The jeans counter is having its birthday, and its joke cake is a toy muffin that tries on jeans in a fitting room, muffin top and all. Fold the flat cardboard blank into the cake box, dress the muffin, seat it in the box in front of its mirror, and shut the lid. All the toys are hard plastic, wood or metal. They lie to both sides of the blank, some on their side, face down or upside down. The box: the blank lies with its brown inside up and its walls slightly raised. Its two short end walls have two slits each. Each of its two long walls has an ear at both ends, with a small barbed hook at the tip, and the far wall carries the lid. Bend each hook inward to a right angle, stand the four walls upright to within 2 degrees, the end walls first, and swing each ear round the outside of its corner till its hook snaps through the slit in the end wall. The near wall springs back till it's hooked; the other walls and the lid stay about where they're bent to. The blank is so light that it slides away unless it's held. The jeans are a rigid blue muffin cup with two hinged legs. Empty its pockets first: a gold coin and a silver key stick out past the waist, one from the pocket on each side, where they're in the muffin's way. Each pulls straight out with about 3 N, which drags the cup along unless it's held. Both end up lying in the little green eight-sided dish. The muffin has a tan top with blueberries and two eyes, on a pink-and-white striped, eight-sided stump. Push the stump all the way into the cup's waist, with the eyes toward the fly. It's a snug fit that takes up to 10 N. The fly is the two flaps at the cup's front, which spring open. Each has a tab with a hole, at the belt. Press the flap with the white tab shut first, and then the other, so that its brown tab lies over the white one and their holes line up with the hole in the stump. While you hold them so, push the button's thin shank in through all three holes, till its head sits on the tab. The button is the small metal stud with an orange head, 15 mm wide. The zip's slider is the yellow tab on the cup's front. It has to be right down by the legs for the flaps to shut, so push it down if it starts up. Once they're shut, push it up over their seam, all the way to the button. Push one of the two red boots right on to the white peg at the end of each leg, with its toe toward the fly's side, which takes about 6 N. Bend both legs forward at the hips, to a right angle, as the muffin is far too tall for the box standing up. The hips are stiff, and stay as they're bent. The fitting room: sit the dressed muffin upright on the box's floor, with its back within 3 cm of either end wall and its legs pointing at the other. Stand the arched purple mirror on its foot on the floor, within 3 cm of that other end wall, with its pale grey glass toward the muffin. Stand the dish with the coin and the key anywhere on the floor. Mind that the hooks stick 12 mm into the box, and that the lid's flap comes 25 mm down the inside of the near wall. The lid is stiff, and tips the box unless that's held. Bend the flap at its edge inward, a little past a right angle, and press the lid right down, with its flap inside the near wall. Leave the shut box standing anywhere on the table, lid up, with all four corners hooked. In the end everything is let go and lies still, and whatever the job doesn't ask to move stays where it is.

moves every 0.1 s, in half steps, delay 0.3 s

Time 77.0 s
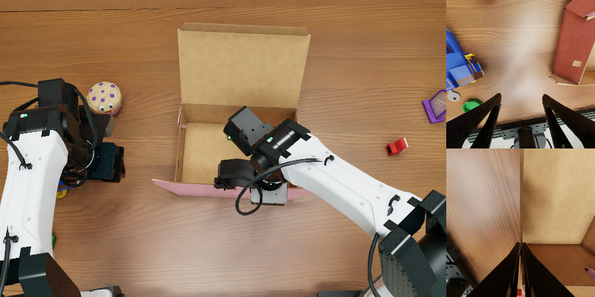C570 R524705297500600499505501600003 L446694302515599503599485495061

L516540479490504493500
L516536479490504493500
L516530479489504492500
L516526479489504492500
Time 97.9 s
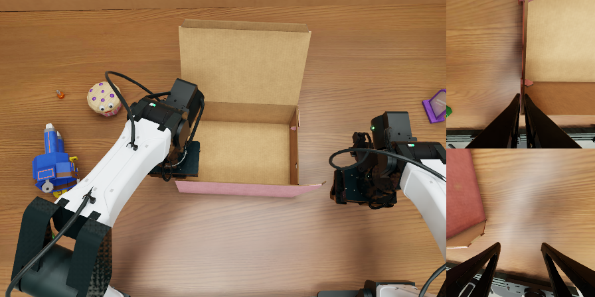C570 R567709294482598501598518497061 L479704307500600499600499495005

R489494532503484500500
R488492536504484498500
R488492536506484499500
R489492534503484500500
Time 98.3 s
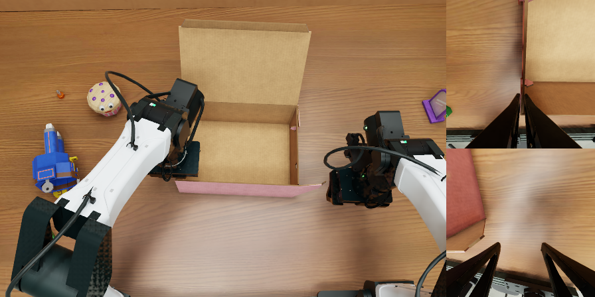C570 R565710294482598497598518500061 L479704307500600499600499495005

R492494534503482500500
R491494533503480500500
R493494522503484500500
R493492522503480500500
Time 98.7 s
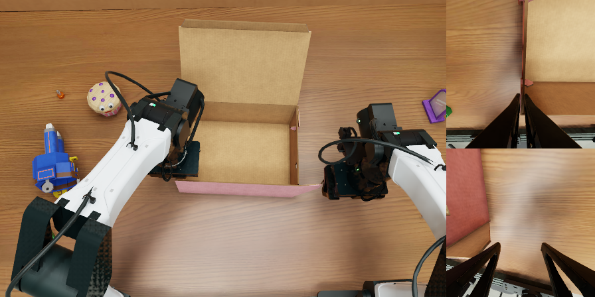C570 R563710298482598496598518507061 L479704307500600499600499495005

R492492524503476500500
R490492527503472500500
R489494524503470500500
R493494520503476500500
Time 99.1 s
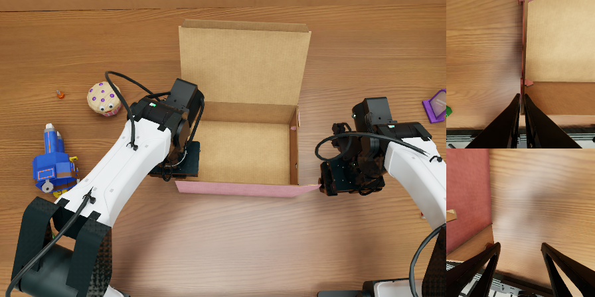C570 R562710300482598496597518515061 L479704307500600499600499495005

R495494516503484500500
R496494512503490500500
R496494512501492498500
R496494512501494498500
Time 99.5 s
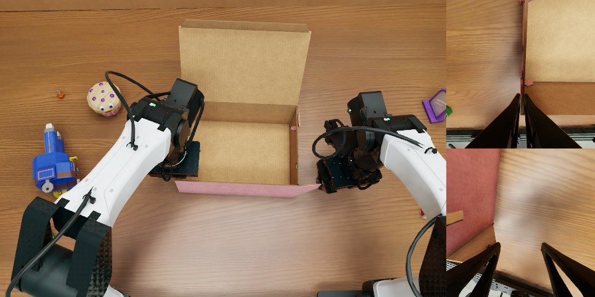C570 R561710302483598495595518525061 L478704307500600499600500495005

R496494512
R497496510
R497496508
R496498505
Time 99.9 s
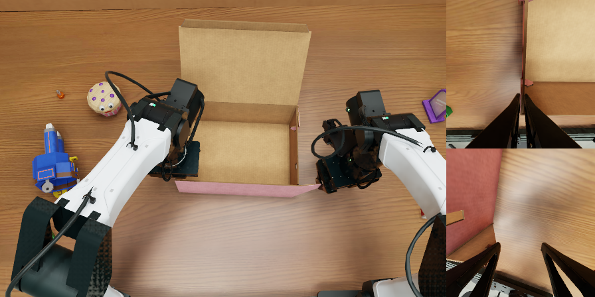C570 R561710302484598494595517527061 L478704307500600499600500495005

R498498503
hold
hold
R508500503
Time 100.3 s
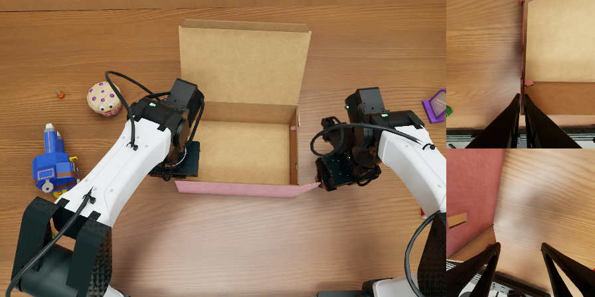C570 R561709303484599495594517529061 L478704307500600499600500495005

R520500507
R529498504500506503500
R535498496499510504500
R534498475499524504500
R523494455498534506500
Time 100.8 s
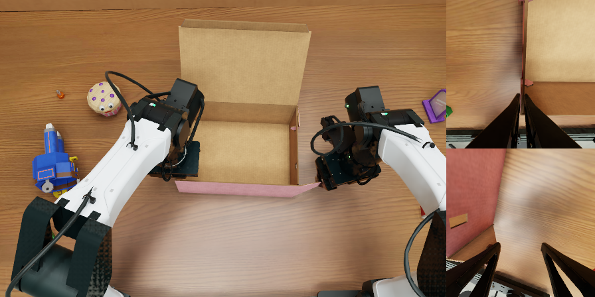C570 R561709304483598495594517530061 L478704307500600499600500495005

R517492438497544508500
R515492434497552508500
R497496443495546506500
R482500454495536504500
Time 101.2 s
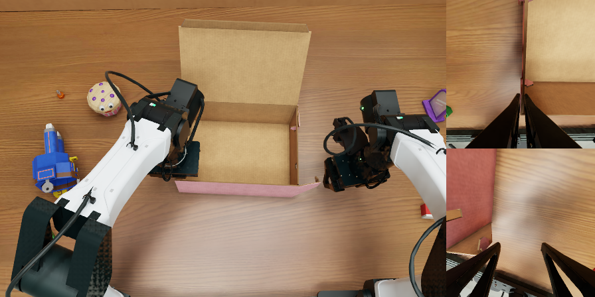C570 R564708301479598496596521521061 L478704307500600499600500495005

R470504473493526502500
R466506485494518501500
R477508500496514499500
R489508512497512498500
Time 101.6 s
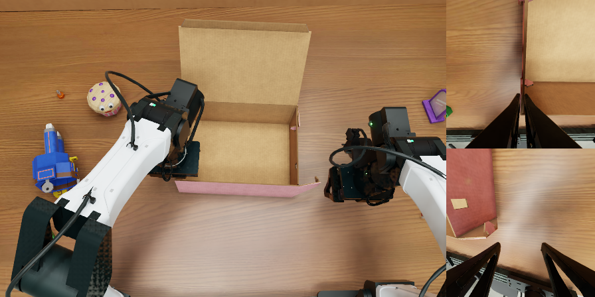C570 R562706295475597501597525504061 L478704307500600499600500495005

R498508523495510496500
R501504533498508496500
R499500534501506488500
R495498534502506481500
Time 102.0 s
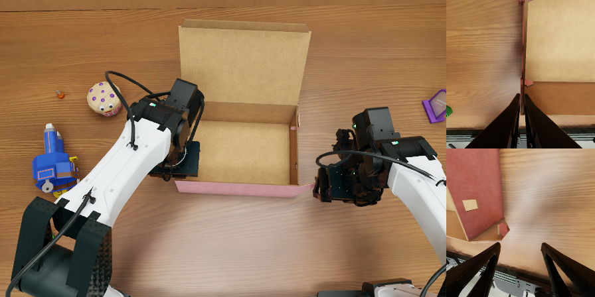C570 R557706295474597499597526500061 L478704307500600499600500495005

R493496532502506474500
R494498528501508471500
R504500518501510478500
R512502511502512484500
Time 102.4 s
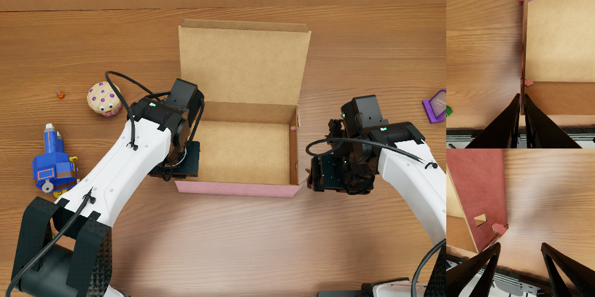C570 R554706300478597498597522500061 L478704307500600499600500495005

R517502508503510490500
R515502506502508491500
R518482506502506491500
R521460506502506491500
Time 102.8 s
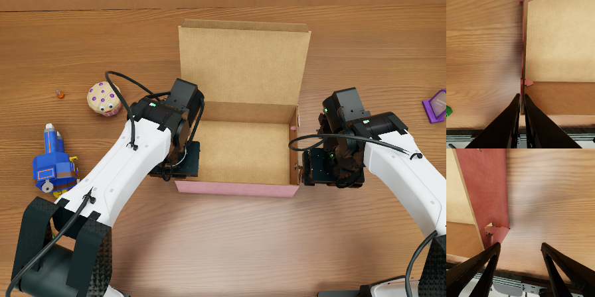C570 R552705302485599498599515499061 L478704307500600499600500495005

R517446508503504492500
R514442508506504492500
R496458509507504488500
R478474506508504483500
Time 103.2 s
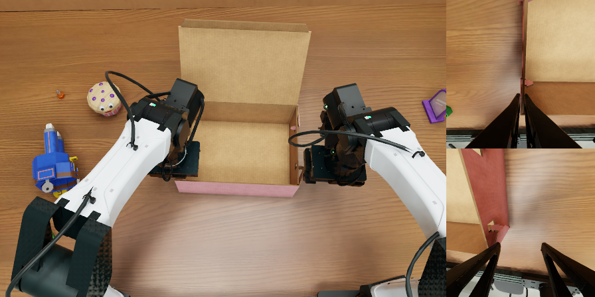C570 R552702302486599497599514498061 L478704307500600499600500495005

R468490503506504479500
R469500502504508475500
R489506504503510480500
R506504505502510484500
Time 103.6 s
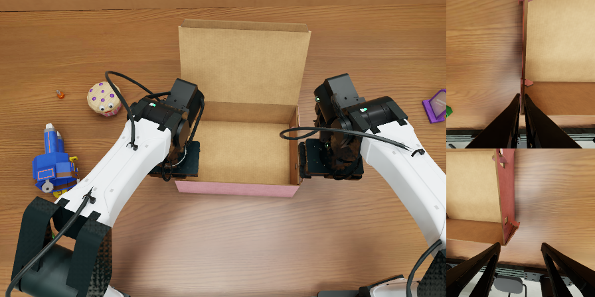C570 R548695303489599498599511500061 L478704307500600499600500495005

R520502507504510488500
R518502506503506490500
R516518505502506491500
R514532505503504492500
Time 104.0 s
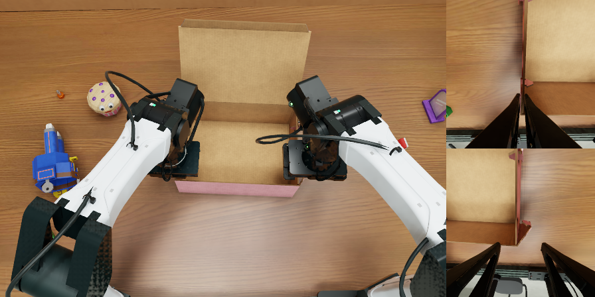C570 R543695303495600498600505499061 L478704307500600499600500495005

R513534500500502493500
R514540488496502492500
R512540487495502494500
R511540488495502494500
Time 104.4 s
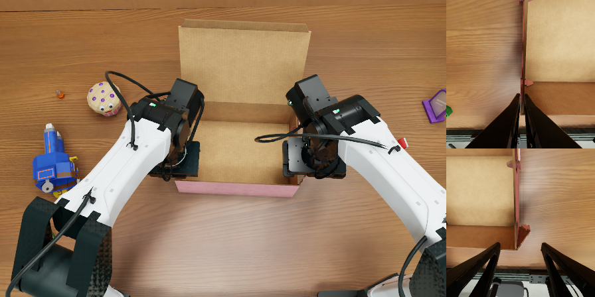C570 R543696305496600501600504497061 L478704307500600499600500495005

R514534488495502494500
R507526488495502494500
R502520487496502495500
R503518490498502493500
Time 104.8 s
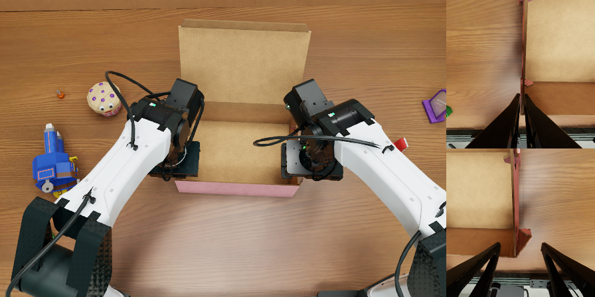C570 R543700305497600501600503497061 L478704307500600499600500495005

R502516491498502493500
R499516492498502493500
R502514494499502494500
R505510496
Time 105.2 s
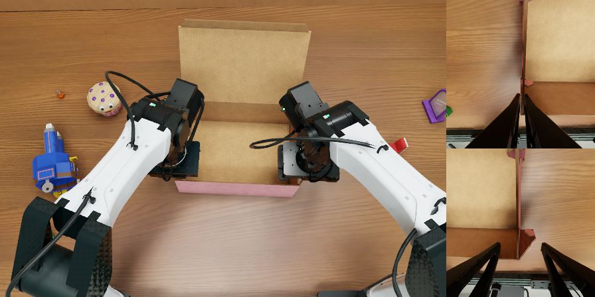C570 R542701304497600500600503498061 L478704307500600499600500495005

R508510499
R510510497
R511510498
R511510498
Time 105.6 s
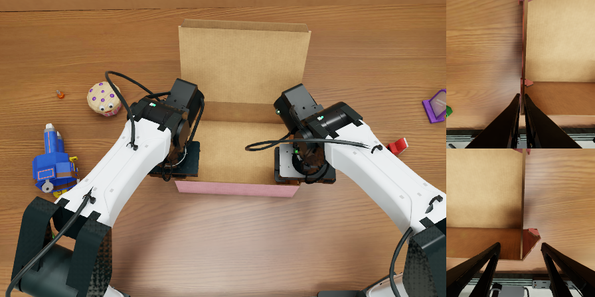C570 R540702303498600499600502497061 L478704307500600499600500495005

R511510496
R509510494
R506506495
R504504498
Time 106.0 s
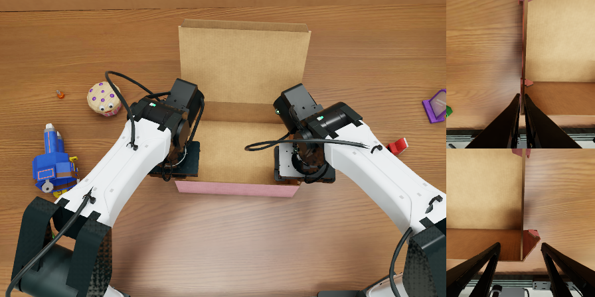C570 R541702304498600500600502497061 L478704307500600499600500495005

hold
hold
hold
hold
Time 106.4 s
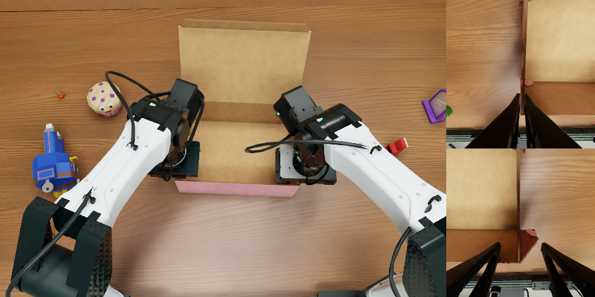C570 R541703303500600500600500497061 L478704307500600499600500495005

R499502502500502500495
R496502502498502499495
R496502502498502499490
R496500502500500500490
R495494504502500501490
R495494504502500501490
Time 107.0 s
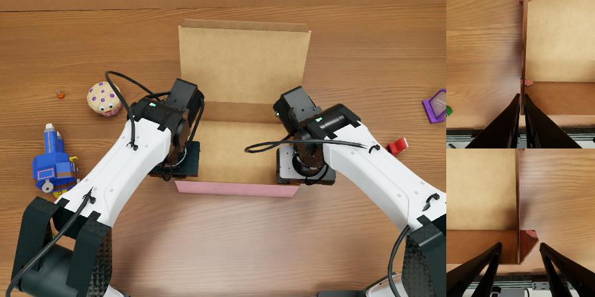C570 R542704303500600499600500496055 L478704307500600499600500495005

R495494504502500501490
R495494504502498501490
R495494504502498501490
R493494502500498503490
